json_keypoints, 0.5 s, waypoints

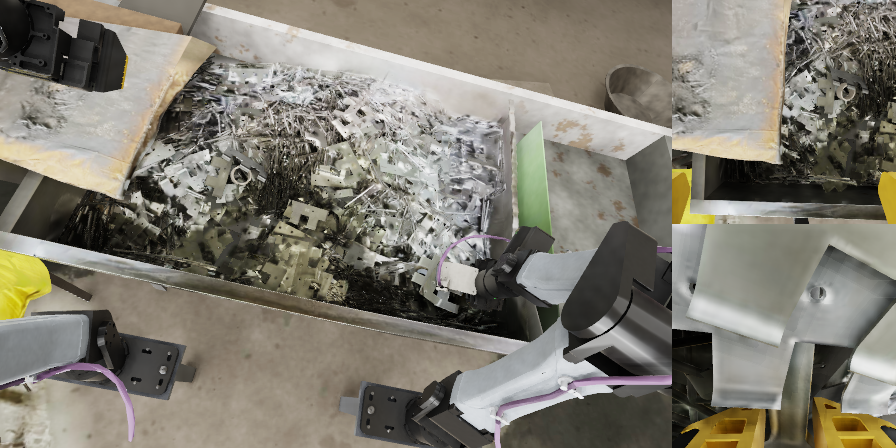R 275 -382 24, 22 -15 -96, 98 3 22, 20. L 278 299 415, 50 2 -87, 2 -100 -1, 93. Camera 0 5 752, 43 -8 -90, 17 -97 17
{"right": {"points": [248.3, -364.1, 139.8, 255.1, -382.4, 19.8, 294.1, -381.4, 28.5]}, "left": {"points": [218.5, 297.1, 518.8, 279.4, 242.7, 414.3, 277.1, 355.7, 415.2]}}

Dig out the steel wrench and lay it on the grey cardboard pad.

{"right": {"points": [249.7, -302.6, 183.0, 263.2, -372.2, 85.6, 282.8, -370.1, 88.9]}, "left": {"points": [218.4, 297.1, 518.8, 279.4, 242.7, 414.3, 277.1, 355.7, 415.3]}}
